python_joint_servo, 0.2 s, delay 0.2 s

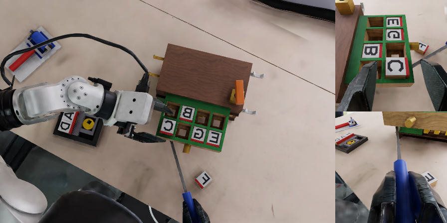R joints 39 -46 15 -35 23 -17 20, 137 -83 72, 66 72 -23, 72 -69 -10, 16. L joints -36 67 -23 -35 -57 39 -29, 239 36 130, 23 -83 -50, -96 -27 2, 48. Camera 146 -27 832, 17 10 -98, 50 -87 0
right.servo_j([0.678, -0.808, 0.260, -0.607, 0.404, -0.296, 0.345])
right.gripper.move(0.016)
left.servo_j([-0.622, 1.177, -0.398, -0.604, -0.991, 0.688, -0.510])
left.gripper.move(0.048)

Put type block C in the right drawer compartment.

right.gripper.move(0.000)
left.servo_j([-0.623, 1.120, -0.455, -0.600, -0.925, 0.680, -0.471])
